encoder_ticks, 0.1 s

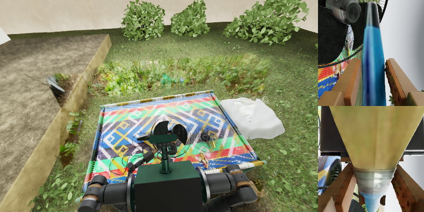R joints 126 -127 86 84 61 -53 -15, 314 44 256, 51 86 0, -1 0 100, 27. L joints -112 -113 104 -107 -67 53 6, 380 47 256, 52 -85 2, -3 0 100, 21. Camera -115 33 1442, 68 -3 -73, -8 -100 -3
3487,608,3024,3005,2742,1442,1881,27,774,768,3233,835,1283,2649,2114,21

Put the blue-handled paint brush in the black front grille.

3487,608,3024,3005,2741,1442,1881,0,775,767,3233,835,1283,2649,2113,50
